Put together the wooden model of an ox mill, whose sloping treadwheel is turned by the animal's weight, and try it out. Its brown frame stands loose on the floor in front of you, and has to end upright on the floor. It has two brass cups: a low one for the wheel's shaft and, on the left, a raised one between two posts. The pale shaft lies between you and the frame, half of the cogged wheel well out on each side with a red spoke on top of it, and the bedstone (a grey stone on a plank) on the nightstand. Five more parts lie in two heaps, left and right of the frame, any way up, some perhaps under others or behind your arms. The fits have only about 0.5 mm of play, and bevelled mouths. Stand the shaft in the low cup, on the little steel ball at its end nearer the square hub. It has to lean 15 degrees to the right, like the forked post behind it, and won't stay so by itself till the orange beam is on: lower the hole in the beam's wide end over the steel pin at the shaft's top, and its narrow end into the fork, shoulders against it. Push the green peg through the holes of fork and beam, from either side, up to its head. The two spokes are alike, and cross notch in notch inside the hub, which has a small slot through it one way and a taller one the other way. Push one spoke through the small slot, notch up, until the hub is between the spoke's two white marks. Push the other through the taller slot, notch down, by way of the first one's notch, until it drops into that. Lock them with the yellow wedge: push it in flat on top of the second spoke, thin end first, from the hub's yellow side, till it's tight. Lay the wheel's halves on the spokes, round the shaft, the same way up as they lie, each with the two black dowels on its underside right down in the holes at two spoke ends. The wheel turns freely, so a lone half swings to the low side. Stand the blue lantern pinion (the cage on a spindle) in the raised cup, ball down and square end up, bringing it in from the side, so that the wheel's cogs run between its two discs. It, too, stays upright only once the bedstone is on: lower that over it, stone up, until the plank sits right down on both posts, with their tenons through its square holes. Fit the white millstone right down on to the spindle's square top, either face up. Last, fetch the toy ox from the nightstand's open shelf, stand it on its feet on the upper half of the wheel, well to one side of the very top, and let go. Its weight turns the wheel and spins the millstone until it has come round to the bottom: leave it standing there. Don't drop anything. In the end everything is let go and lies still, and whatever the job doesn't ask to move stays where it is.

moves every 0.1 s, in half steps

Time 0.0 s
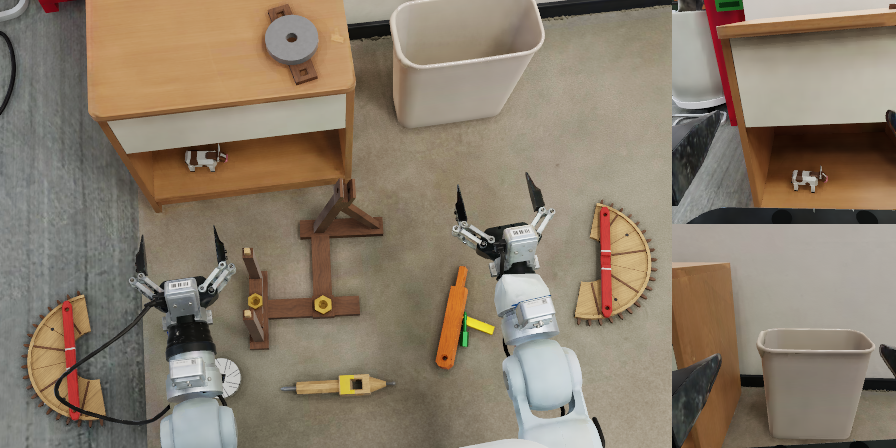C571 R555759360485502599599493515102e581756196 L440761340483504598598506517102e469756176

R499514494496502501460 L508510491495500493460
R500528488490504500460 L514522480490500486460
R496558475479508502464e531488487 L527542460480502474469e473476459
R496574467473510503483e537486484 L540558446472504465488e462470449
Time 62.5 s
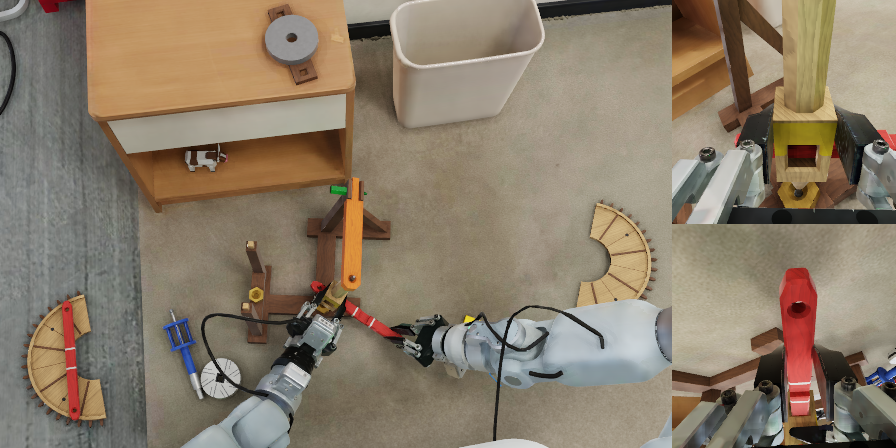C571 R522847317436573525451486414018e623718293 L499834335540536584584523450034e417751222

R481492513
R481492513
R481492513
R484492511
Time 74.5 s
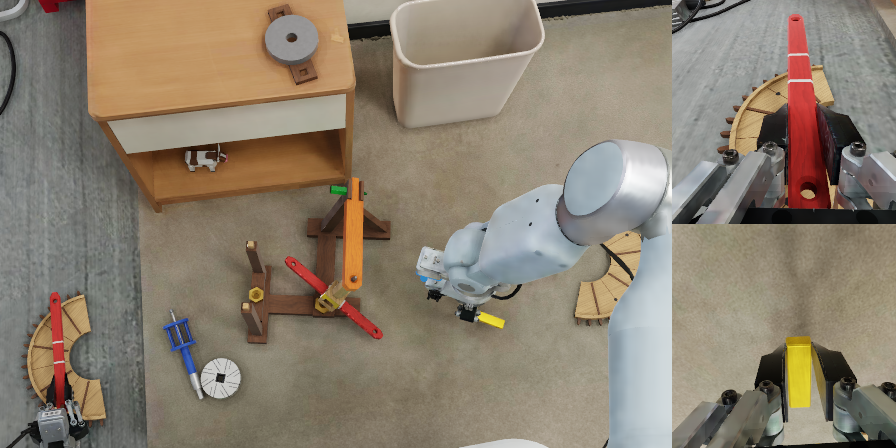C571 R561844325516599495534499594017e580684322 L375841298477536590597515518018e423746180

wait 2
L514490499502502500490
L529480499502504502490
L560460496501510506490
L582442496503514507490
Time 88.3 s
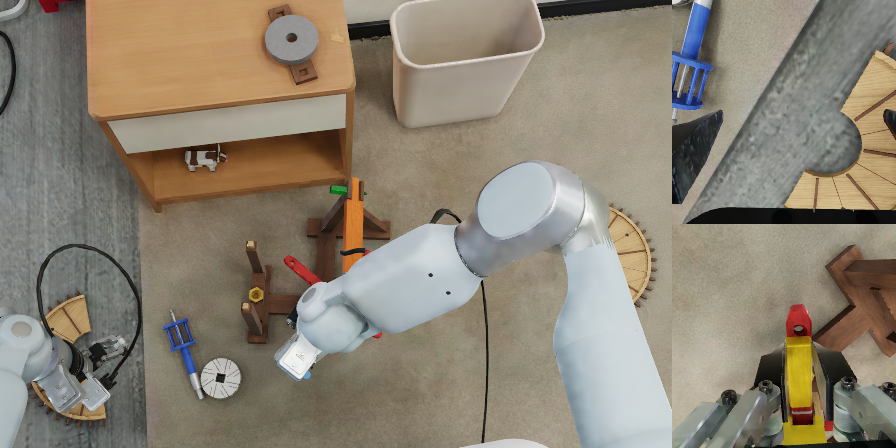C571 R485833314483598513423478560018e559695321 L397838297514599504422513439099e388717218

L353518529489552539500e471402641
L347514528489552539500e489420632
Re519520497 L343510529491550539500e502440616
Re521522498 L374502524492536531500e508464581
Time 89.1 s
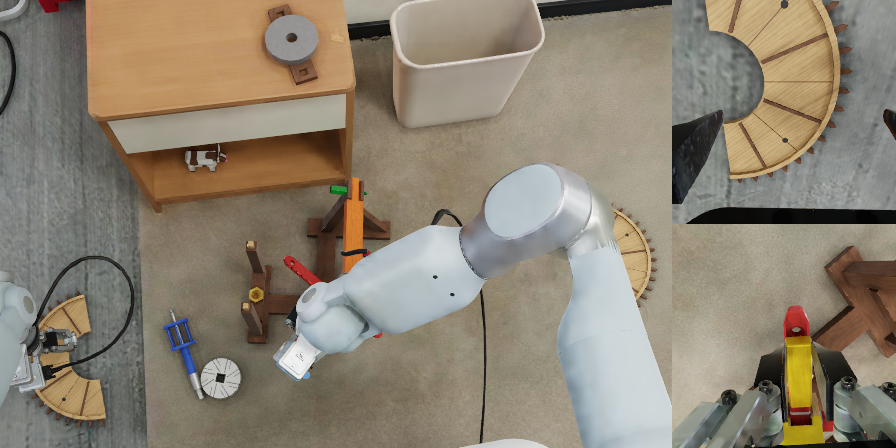C571 R484833314483598514422478559018e561697320 L366841303486599497405486472099e387704242

hold
hold
hold
hold
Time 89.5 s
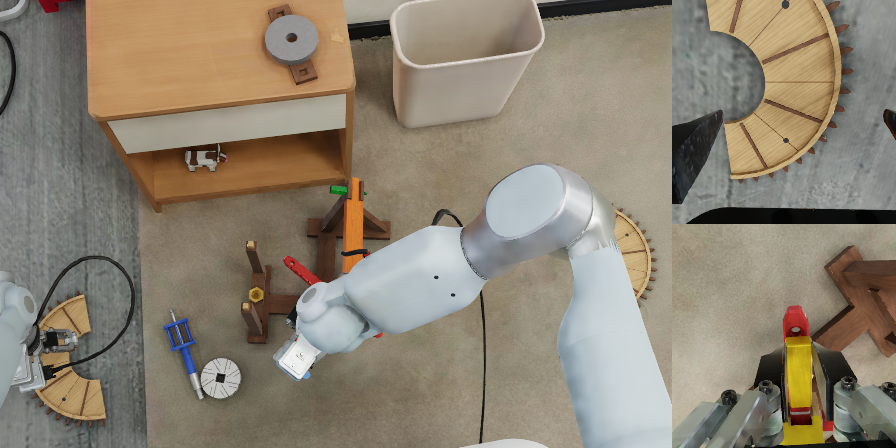C571 R484833314483598514422478559018e561697320 L366841303486599497405486472099e387704242

hold
R504500503502500500490
R505500507504498499490
R507500505504498499490
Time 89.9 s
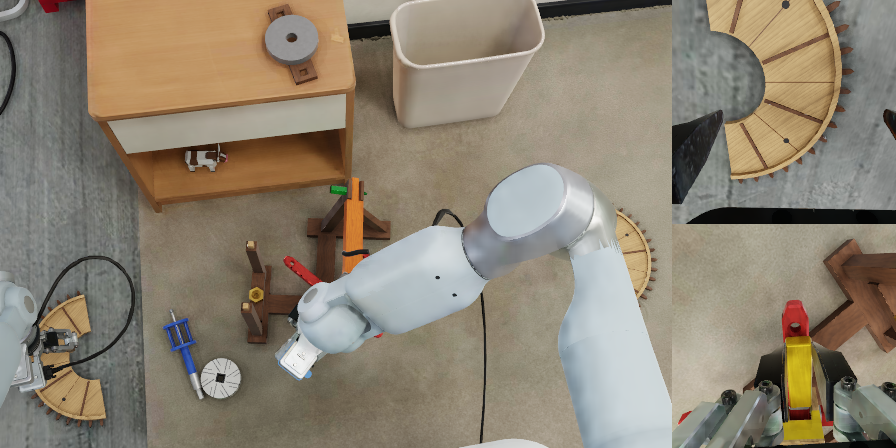C571 R485833315483597515422478559018e562698320 L366841303486599497405486472099e387704242

R508498503504498501490e514508500
R507498505e518510499
R508502503
R504502503
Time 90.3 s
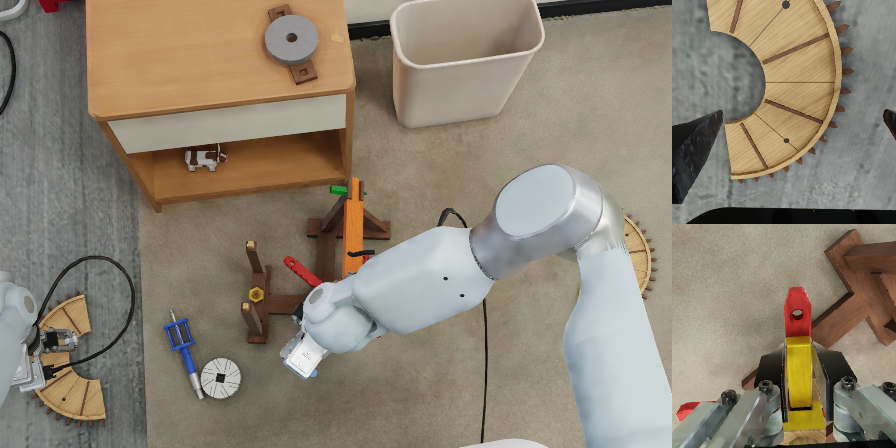C571 R487833317483597517422476558018e564699320 L366841303486599497405486472099e387704242

R503500507
R506500509
R508502512
R510502514e516510499
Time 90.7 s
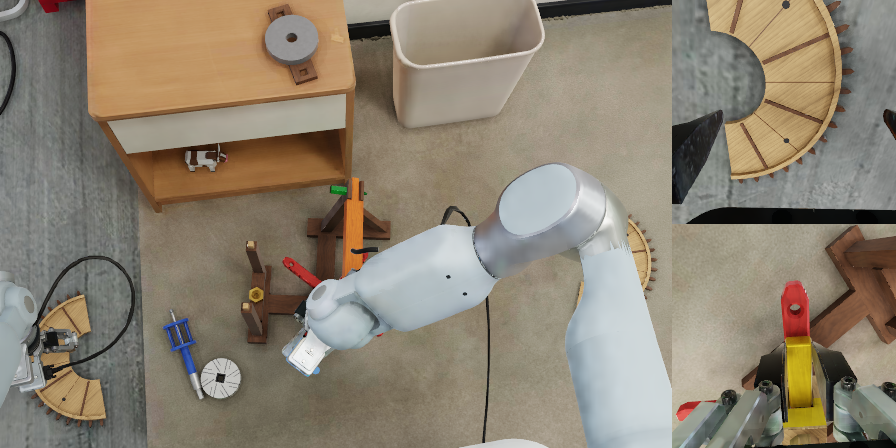C571 R488834318483597516422476558018e565699320 L366841303486599497405486472099e387704242

R509502516e519512497
R506502511
R506500513
R507500516
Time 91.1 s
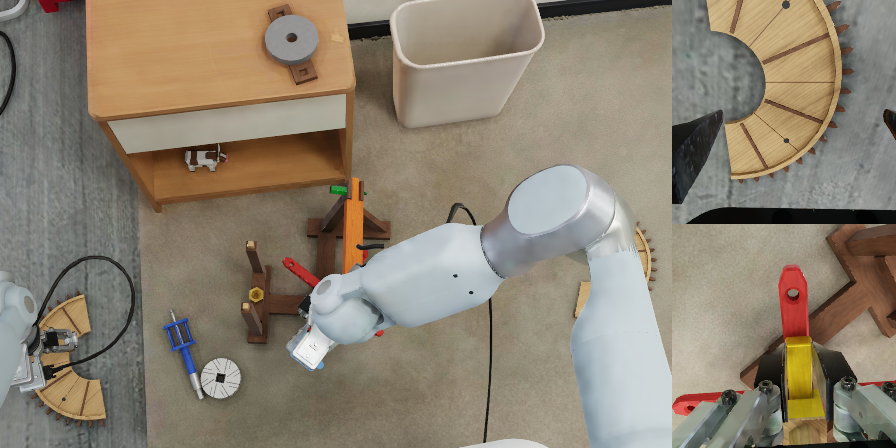C571 R489834320483597516422477558018e568700320 L366841303486599497405486472099e387704242

R508500514
R509502516e514508499
R511502518e517510497
R509502516
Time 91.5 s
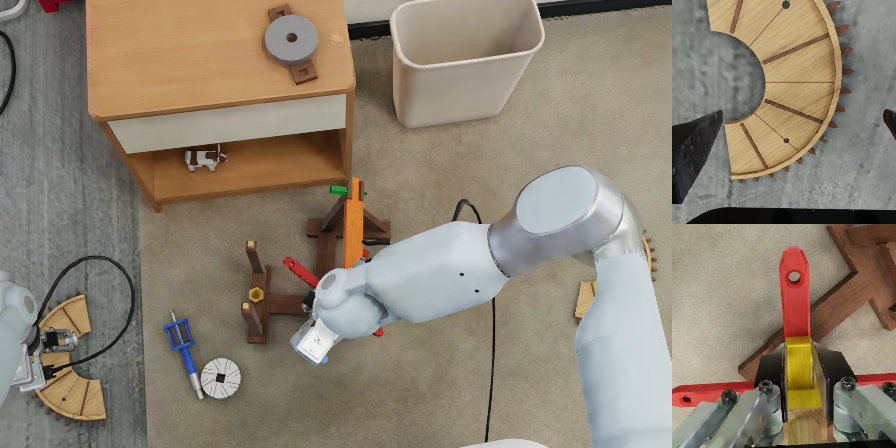C571 R491834322483597516422476558018e570701320 L366841303486599497405486472099e387704242

R506500511
R508500512
R508500514
R509502516
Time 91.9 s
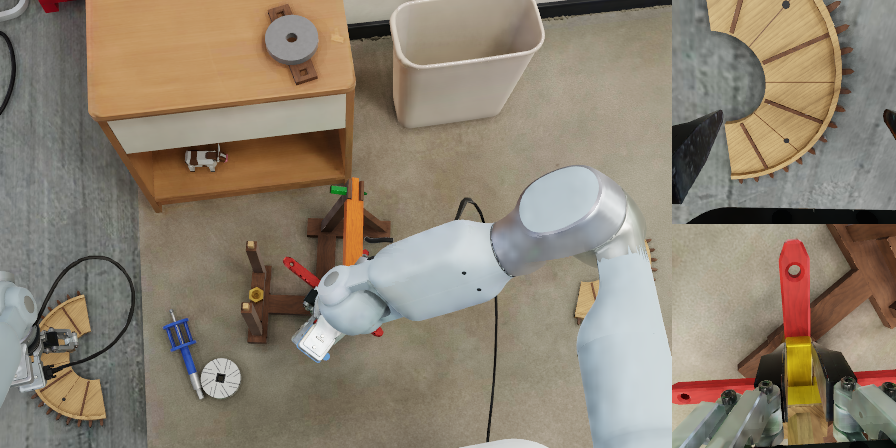C571 R491835323482597516422476558018e571701320 L366841303486599497405486472099e387704242

R508500514e511508498
R506500509e509508497
R501500504
R501500504
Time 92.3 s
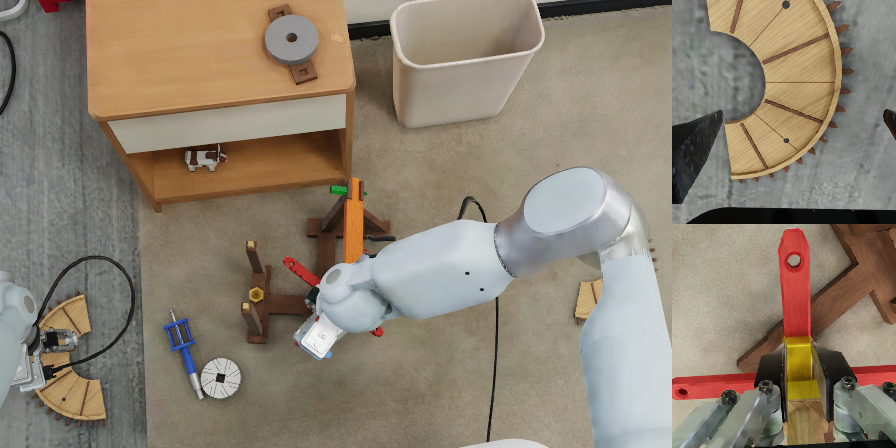C571 R492835324483597516422476558018e573702320 L366841303486599497405486472099e387704242

R501500504
R501500504
R501500504
hold
R503498505
R505498507502500498490
R505498509
R506498509504500501490
R506498509502500498490
R506500509499498496490
R506500511497498493490e498506498
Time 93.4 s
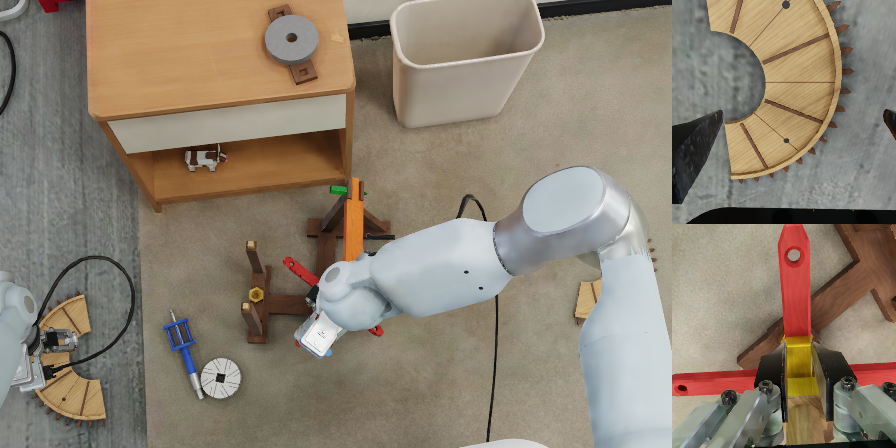C571 R492835324483597516421477557018e572701320 L366841303486599497405486472099e387704242

R505500509497500493490e500508498
R503502509
R505502509
R503500509504500503490
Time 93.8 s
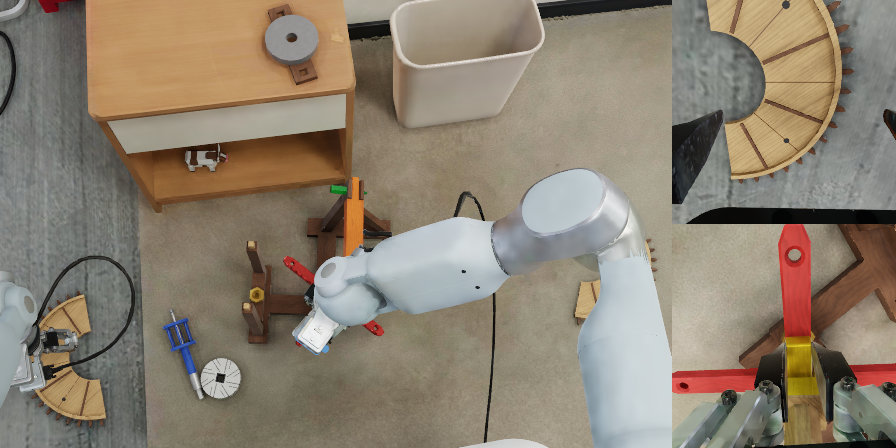C571 R492835324486598514421480557017e572703320 L366841303486599497405486472099e387704242

R503500509505502505490
R505500507505502505490
R503498507e521512496
R501498504e513512496
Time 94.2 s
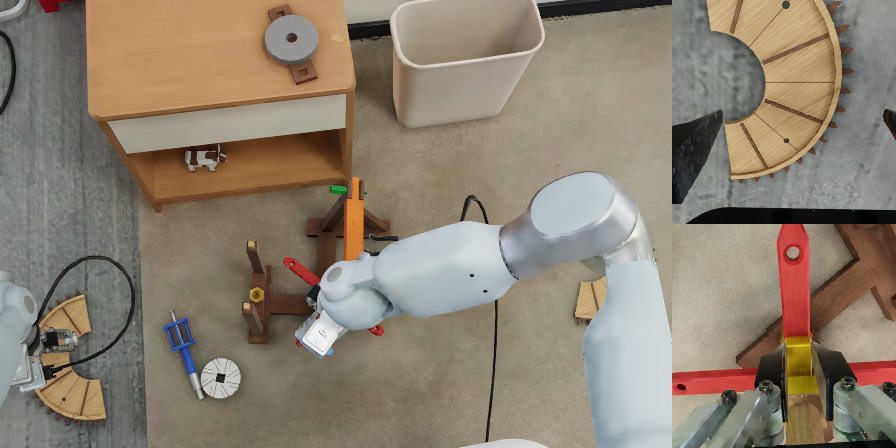C571 R493835325483597516421477557017e575704319 L366841303486599497405486472099e387704242

R499498504500500498490
R501498504
hold
hold
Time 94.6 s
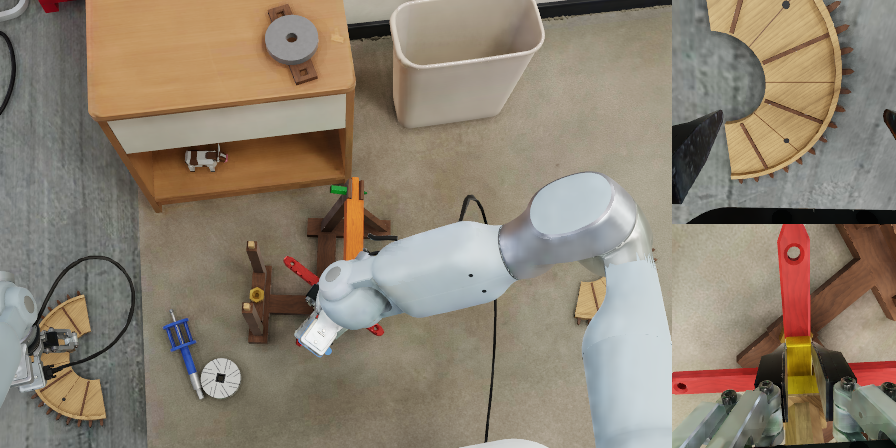C571 R493835325484597516421478557017e575704319 L366841303486599497405486472099e387704242

hold
hold
hold
R500500502500500500514 L496516501
R500500502500500500514 L489530502
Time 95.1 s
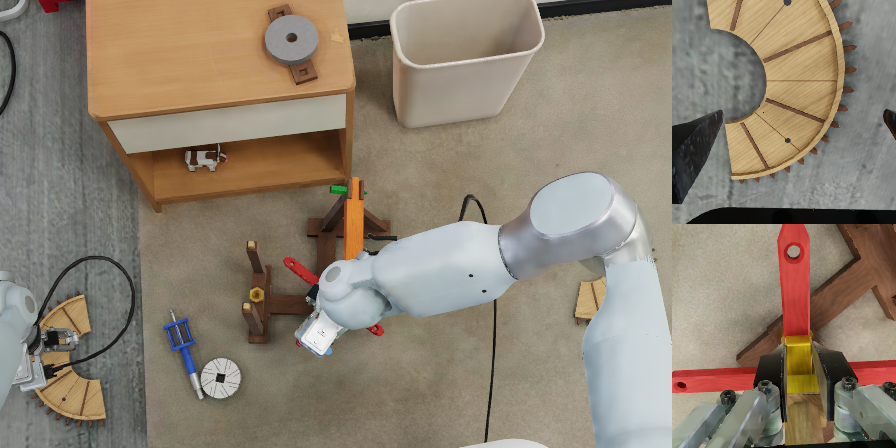C571 R493835325485597517421478557022e575704319 L366843304487599497405487472099e388705244

R502494502500502500512 L482554497
R497490491 L474568495500500502500
R499476486 L477568490e534536547
R501464482 L479558490e535532545
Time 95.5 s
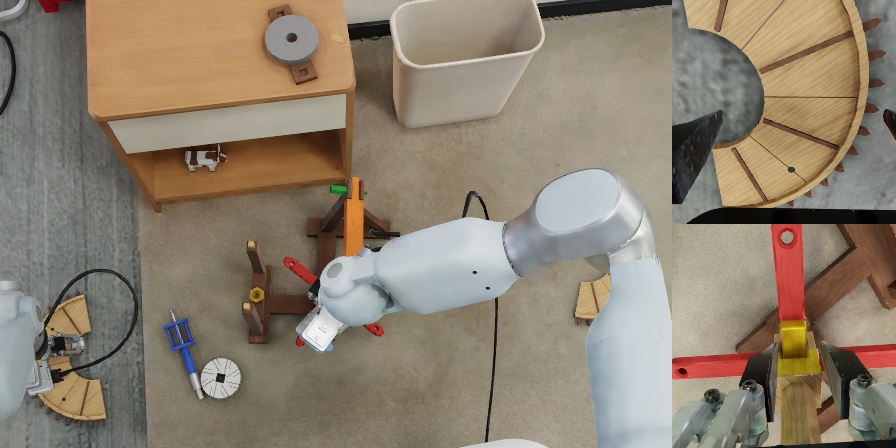C571 R494832326485597518422478558030e577702319 L365856304488599497405487473099e393712251

R505444481496496501500e534474504 L477538492
R510430477496496501500e542466503 L483526495
R524414480489494502540 L489516494
R536404480482490501540 L492508497
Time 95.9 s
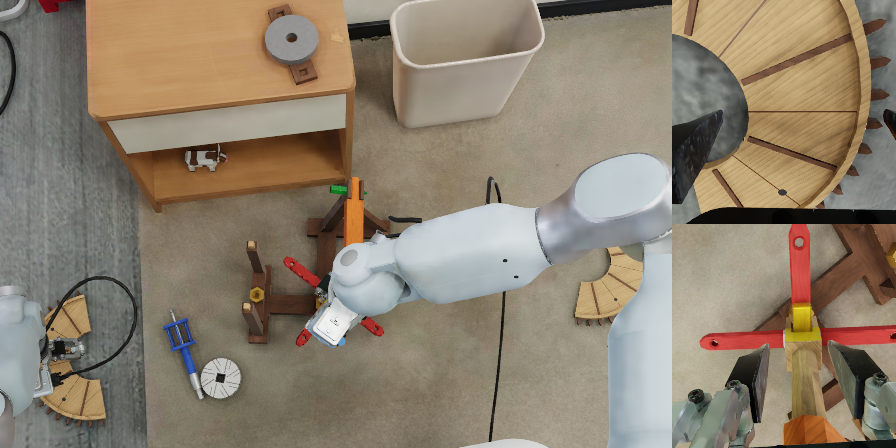C571 R499817323485598511420481557051e586693320 L362861303486599497405486473099e397716254

R556398496476486500540 L494504499
R563398497469484501538 Le505494515
R578416508474486497527 L498500500500500500460e503490515
R583432513478486498514 L494498499498502502460
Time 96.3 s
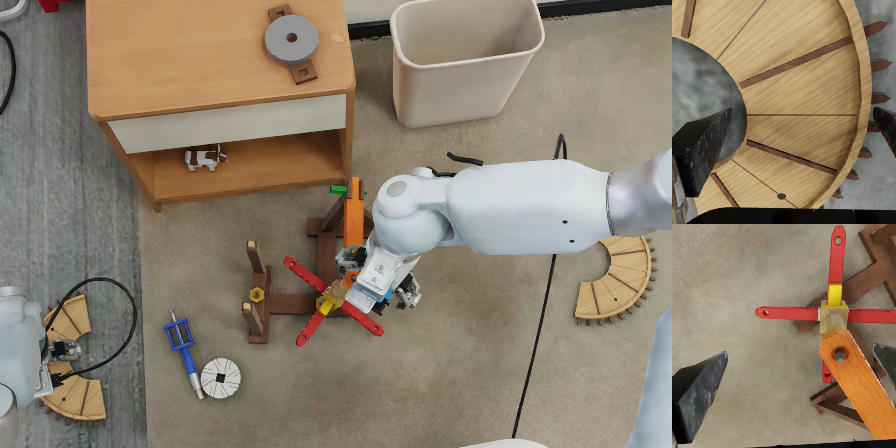C571 R512800324486599492415492552095e599679318 L362862303487599497405486473089e398716256

R595470513485488495500e568484471 L496498499500502502460
R606498521493492495500e566500469 L500500500500500500460
R609524513497492495500 L500500500500500500460
R615540516501494492500 L498500500500500500460
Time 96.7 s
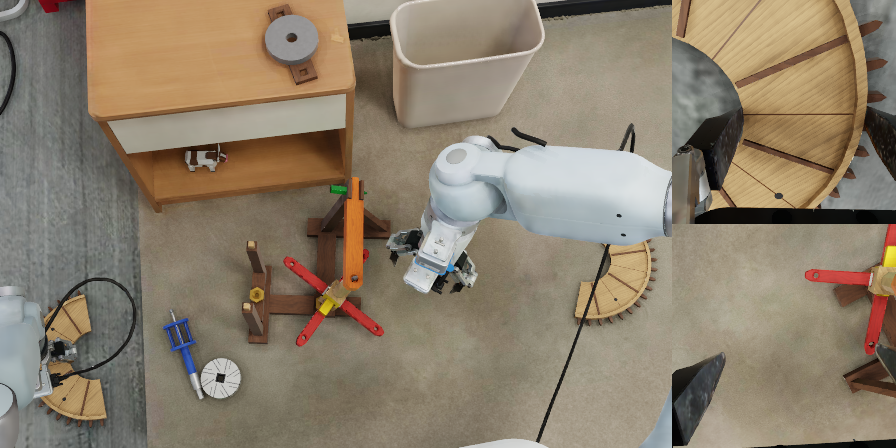C571 R536799329491599486411499545098e614677311 L362861303486599497405486473074e397715256

R617546517501494492500 L498490500
R617546517501494492500e555520465 L500482500e490472508
R619546517501494492500e553524463 L500452502e474446499
R614548512501494494500 L496428499
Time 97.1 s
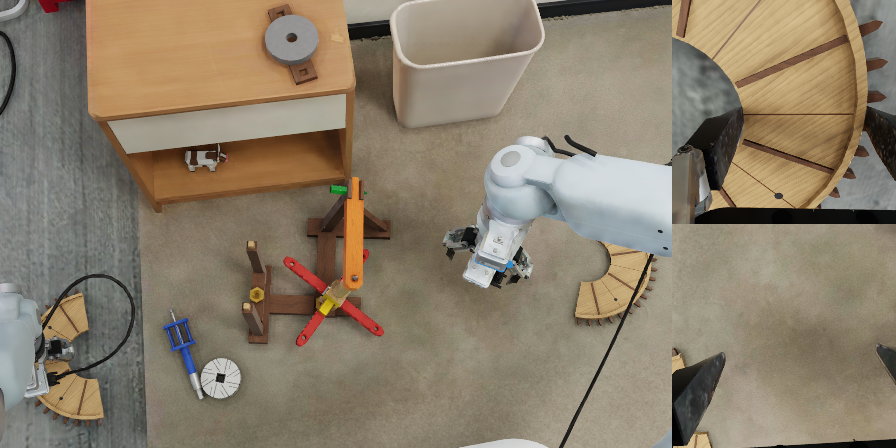C571 R561807334497599489408502540098e624680304 L362855303486599496405485473074e395709256

R613546516503494494500 L500428502
R618548513501494494500 L509438504
R620548513501494492500 L511466504
R619548515501494492500 L506488503e500480512
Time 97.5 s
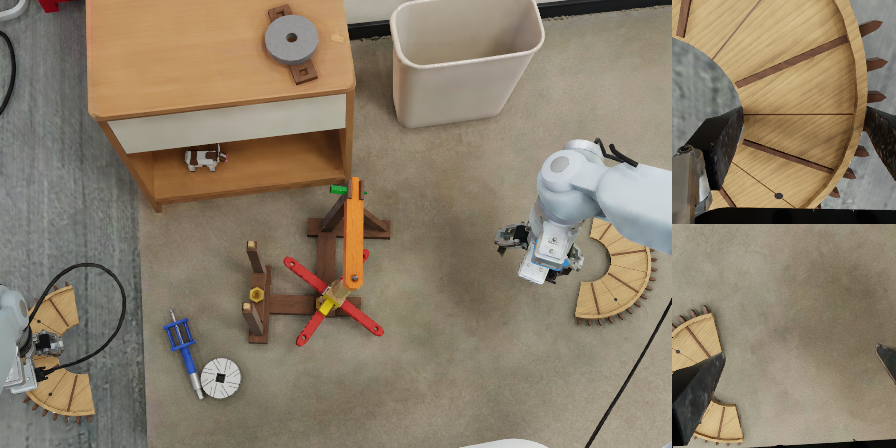C571 R585816340503600492407505535098e630682299 L362845303486599497405486472074e389700252

R617548515499494492500e525528474 Le505486519
R619550515501496492500e523532476
R615552516501498494500
R615552516501496494500
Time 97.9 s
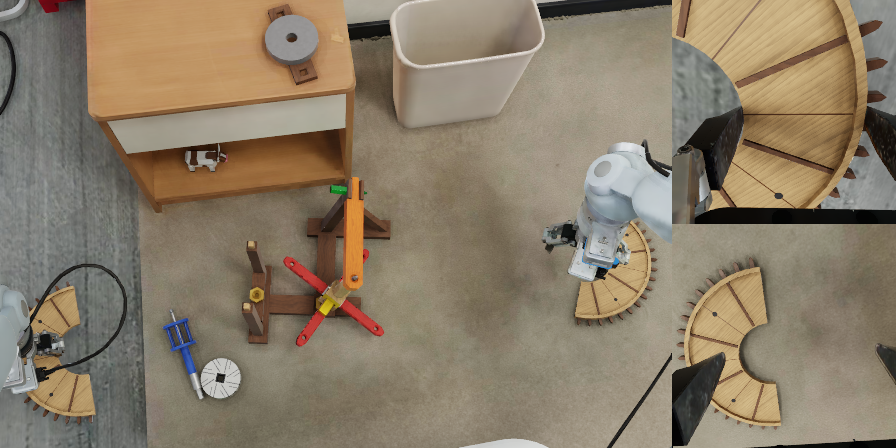C571 R609825345508600495406509531098e634686295 L362845303486599497405486473074e390699254

R619554517501496494500
R619556515499498494500 Le507488519
R609550513499498492500 Le508486522
R595546513501496494500 L494498501
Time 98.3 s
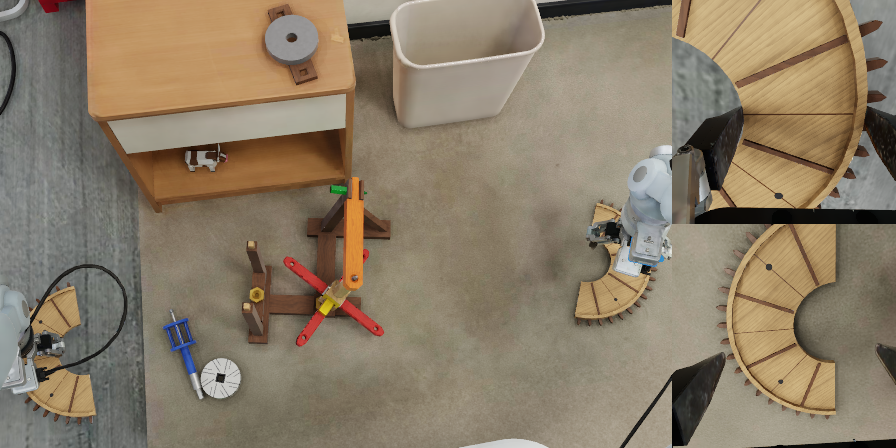C571 R631835350511599497405512529098e633691295 L362845303486599496405486473074e391697256

R568534506
R549524501499500496500
R516514499
R499510494 Le506492513
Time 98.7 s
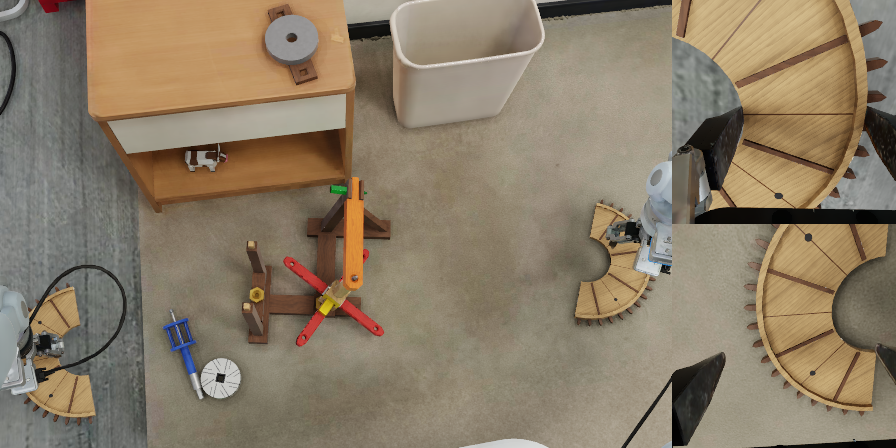C571 R640838352514599498405514529098e631695296 L362845303486599497405486473074e391697256

R493506493 Le506492513
R493506493
R493506493
R493506493
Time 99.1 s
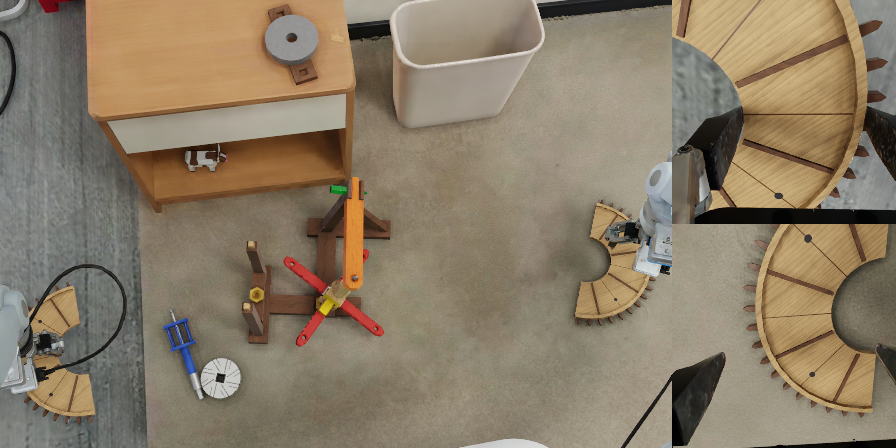C571 R640839351514599498405514529098e631695296 L362845303486599497405486473074e391697258

R495504493
R497502495
R496502497
R496502497
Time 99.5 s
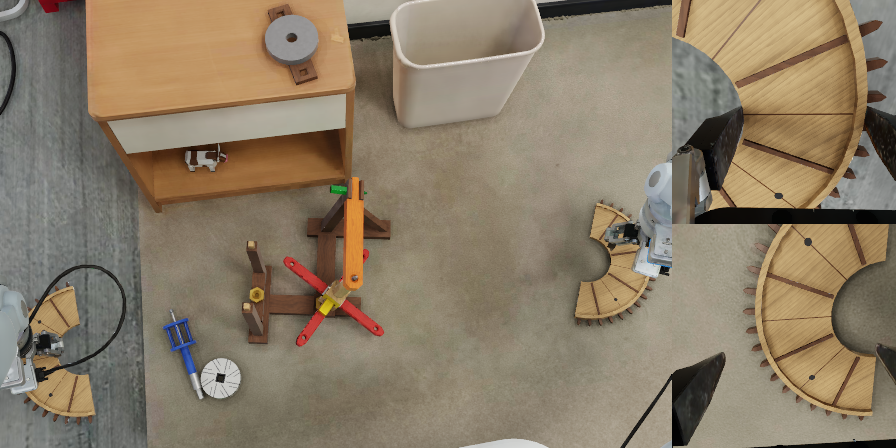C571 R640839351514599497405514529098e631695296 L362845303486599497405486473074e391696258

hold
hold
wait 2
R504520499
R509542497498498500500
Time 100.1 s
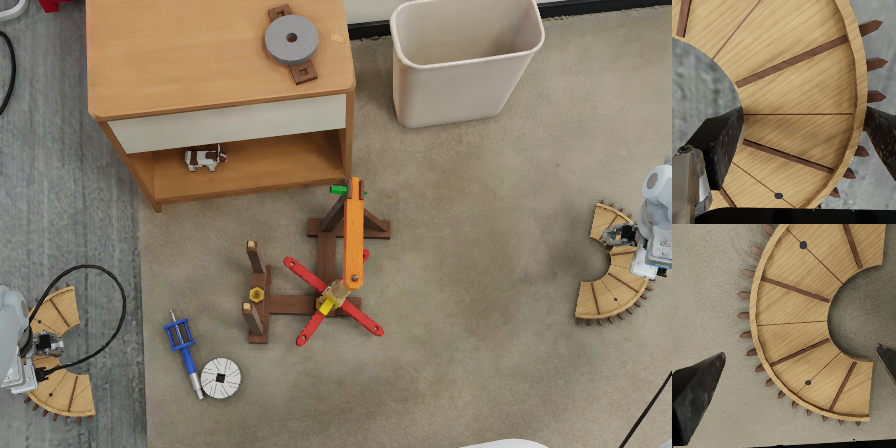C571 R639842351513599497405513528098e629697297 L362845303486599497405486473074e391696258

R519560497
R523568498
R523548496
R518532499
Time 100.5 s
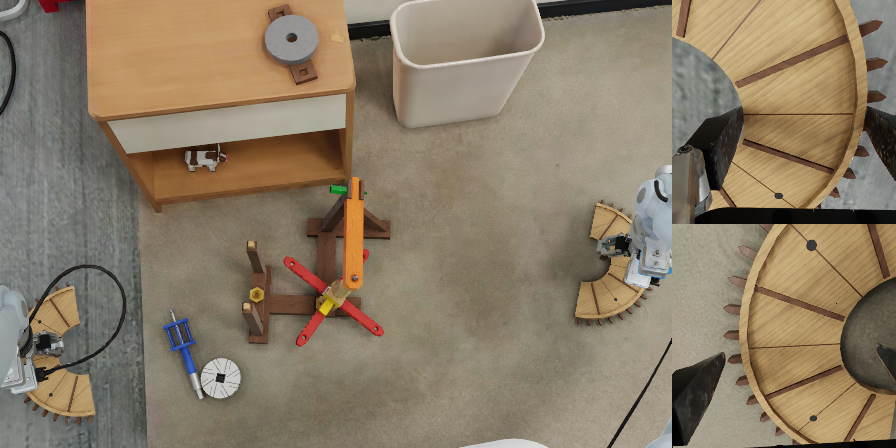C571 R641853350513599496405514527098e623707299 L362845303486599497405486473074e391696258

R516528503
R510522502
R510512502
R507504505e488502508
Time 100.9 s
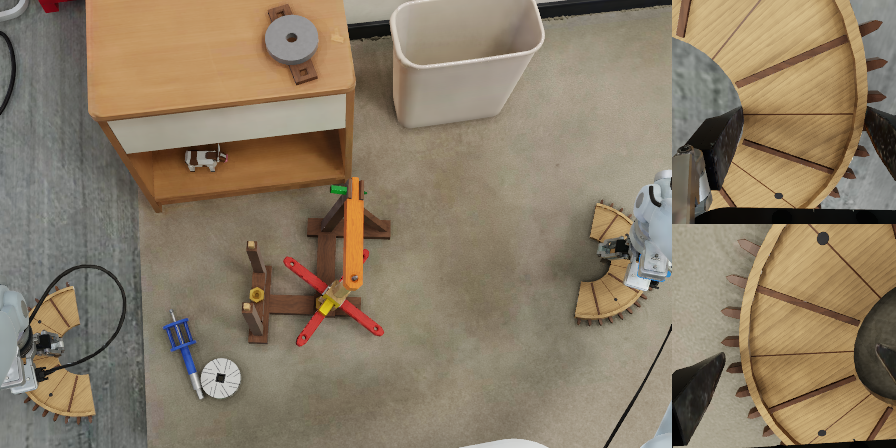C571 R642857350513599496405514527098e621711299 L362845303486599497405486473074e391696258

R504500503e490498508
R507496505500500498460
R505496507502500500460
R503498507502500500460
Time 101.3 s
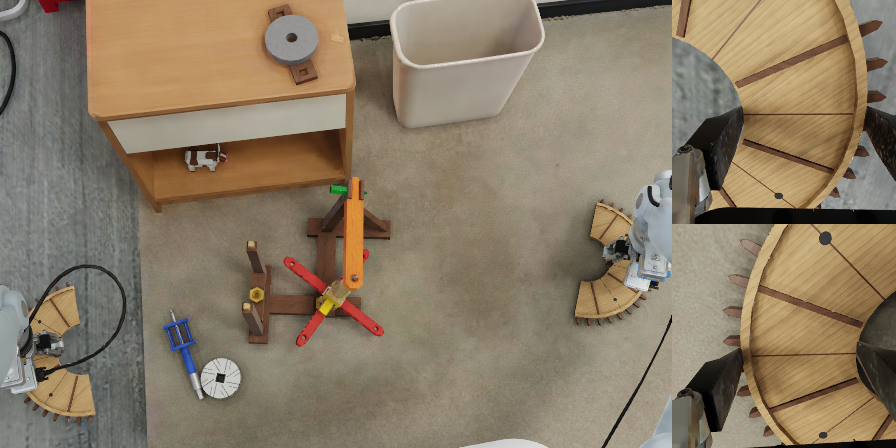C571 R642857349513599496405514527074e619711300 L362845303486599497405486473074e391696258

R503498505500500500460
R503498505500500500460
R502498502500500500460
R500490500
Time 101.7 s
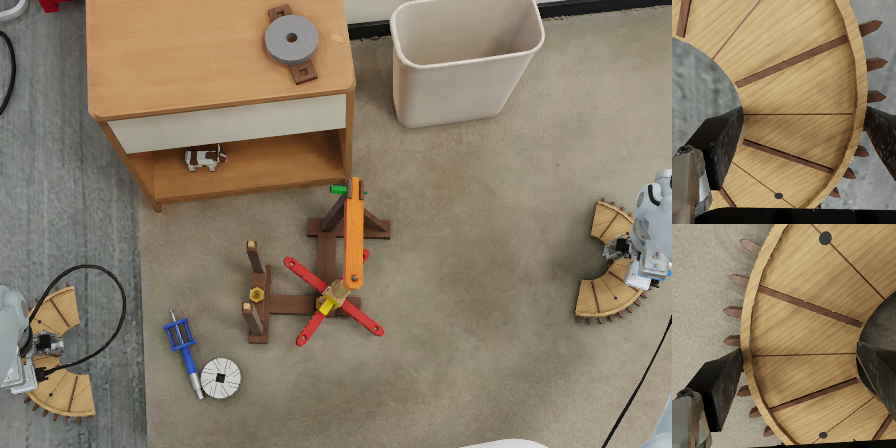C571 R642857350513599496405514528074e620710300 L362845303486599497405486473074e391696258

R500482500
R502452502
R502428500
R497428504
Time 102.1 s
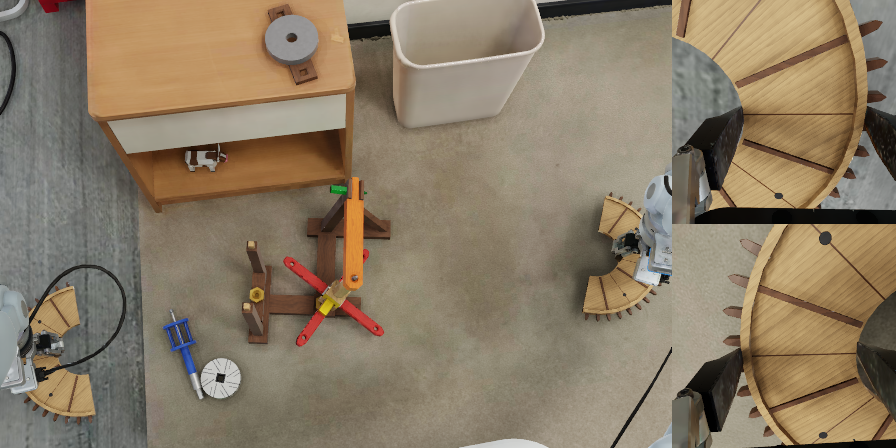C571 R643849350514599496405515528074e625702300 L362845303486599497405486473074e391696258

R491438503
R492464501
R496488501
hold
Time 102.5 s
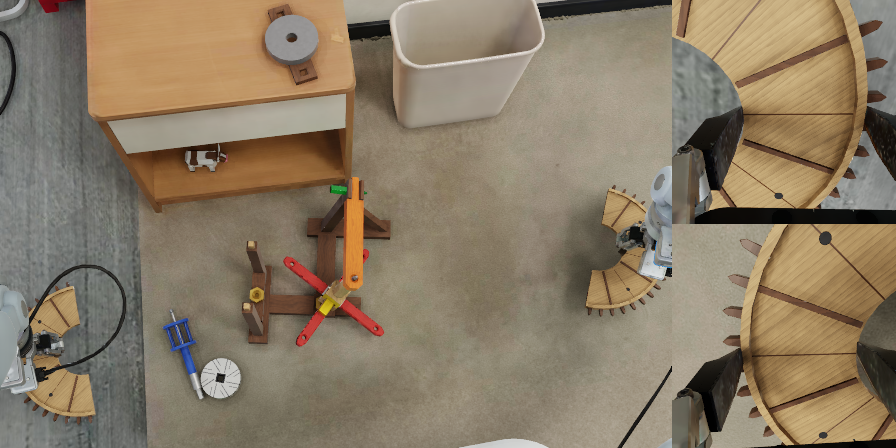C571 R642841350513599496405514528074e629695298 L362845303486599497405486473074e391696258

hold
hold
R483498495
R467498494502498502490
R431498490503494509490
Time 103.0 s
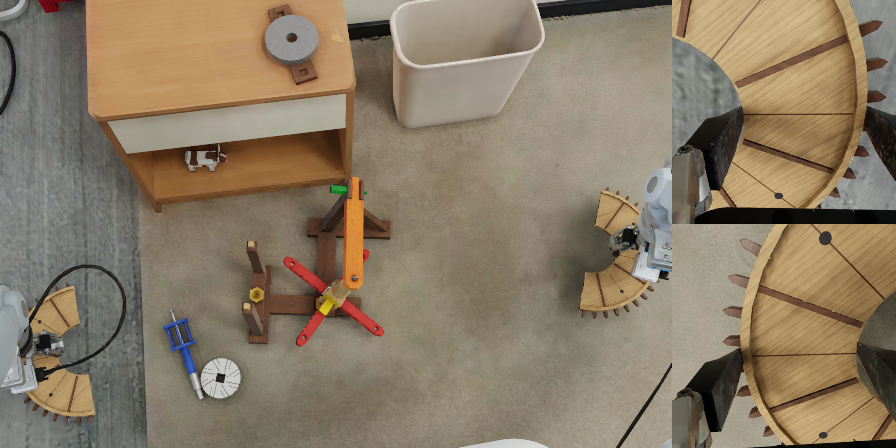C571 R638841349512599497404513527074e629694298 L362845303486599497405486473074e391696258

R411496484502494511490
R382494479502492513490
R368494479502492513490
R362494476501490514490
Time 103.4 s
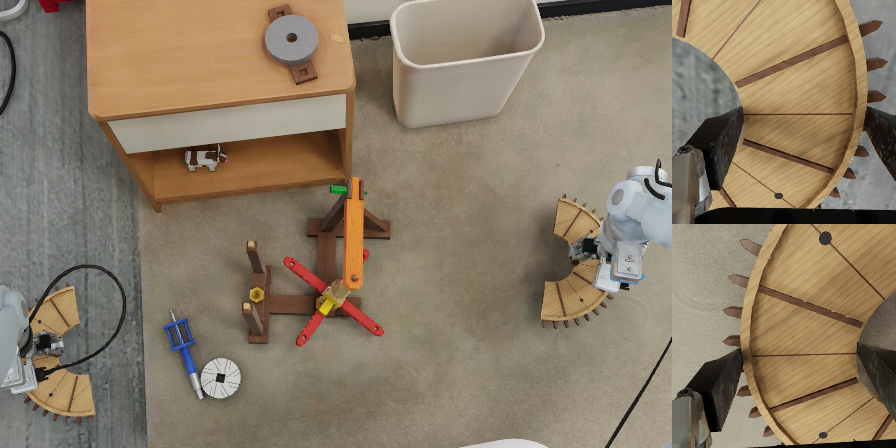C571 R616840345505600499403505522074e630692298 L362845303486599497405486473074e391696258

R364494476501490514490
R362494476501490514490
R362494478501490514490
R362494478501490514490
